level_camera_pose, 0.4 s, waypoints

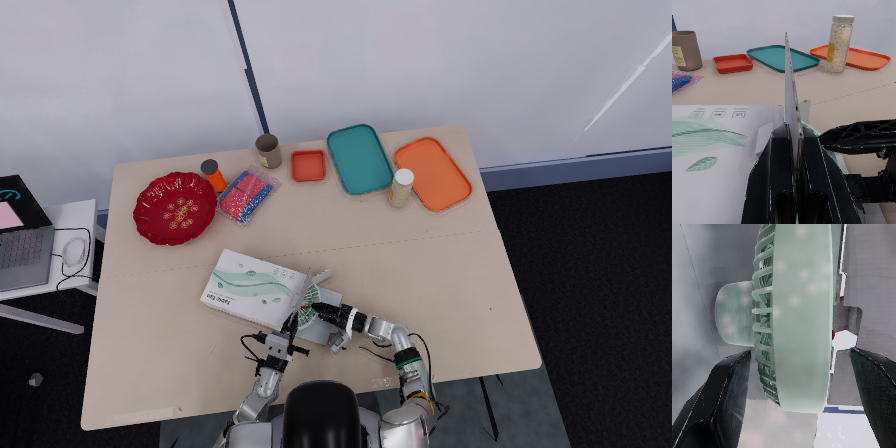R -66 1009 207, -94 9 31, -8 -100 4, 55. L -113 937 180, 31 6 95, 95 0 -31, 1. Camera 1076, -1 91 41, 100 1 0
R483752302406509531492400504055 L472734295531506595595500469001

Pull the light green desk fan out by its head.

R482753302406511532490401504013 L472734295532507595595500468000
